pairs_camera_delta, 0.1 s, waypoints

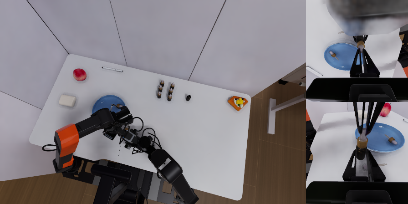R -174 166 954, -87 -37 33, 46 -84 27, 22. L -182 145 904, -1 31 95, -51 82 -28, 5. Camera 1021, 0 -31 -95

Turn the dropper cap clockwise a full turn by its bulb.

R: position x=+0 y=+1 z=+0 rotation rx=+0.1 ry=+0.0 rz=+0.0 grip=-22 | L: position x=-1 y=+0 z=+0 rotation rx=-0.1 ry=+12.5 rz=+38.2 grip=-5
